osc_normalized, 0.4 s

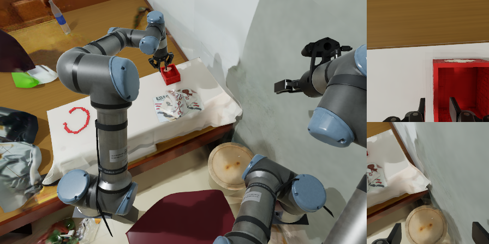R 265 -317 428, 48 3 -87, 1 -100 -3, 87. L 686 159 89, 0 0 -100, 41 -91 0, 34. Camera -169 0 963, 51 3 -86, 3 -100 -2

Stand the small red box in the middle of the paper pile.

[0.000, 0.000, 0.000, 0.000, 0.000, 0.000, -0.99, -0.001, -0.006, -0.053, -0.001, 0.004, 0.000, 0.21]
